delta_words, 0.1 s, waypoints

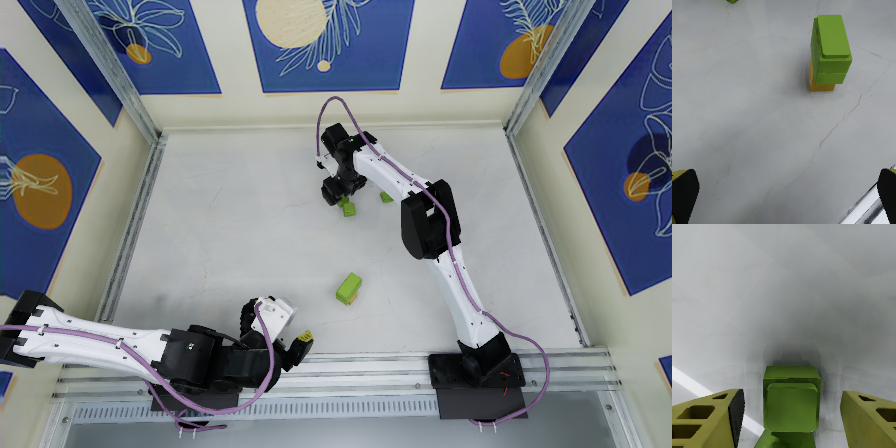R 2 821 583, -15 97 19, 79 0 62, 51. L -108 732 202, 48 60 64, 79 1 -61, 92. Camera 851, -1 86 51, 100 1 0

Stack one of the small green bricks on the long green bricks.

R right 2 down 7 near 3 tipnear 1 open 1 L left 1 away 1 tipaway 0 open 1
